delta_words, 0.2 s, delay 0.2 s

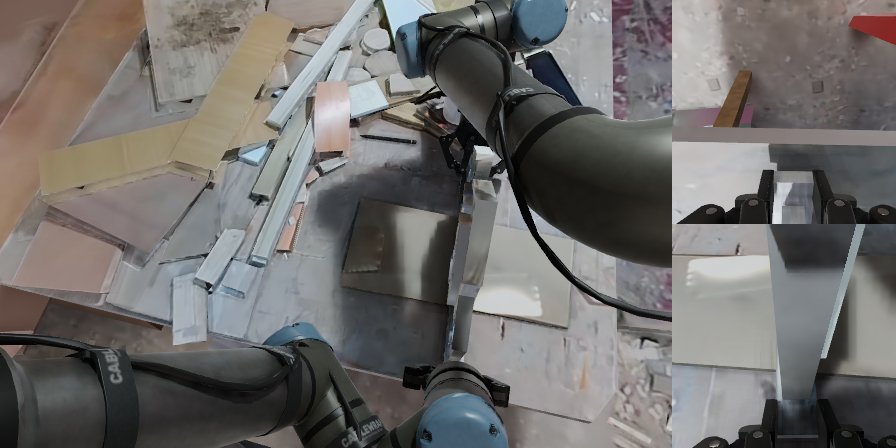R 149 726 465, -16 71 -69, -98 0 22, 29. L 78 730 146, 8 93 37, -98 0 22, 29. Camera 758, -11 87 49, 99 13 0

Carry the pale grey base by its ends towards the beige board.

R left 3 down 9 near 1 ccw 1 close 10 L right 1 down 7 near 1 ccw 1 close 10
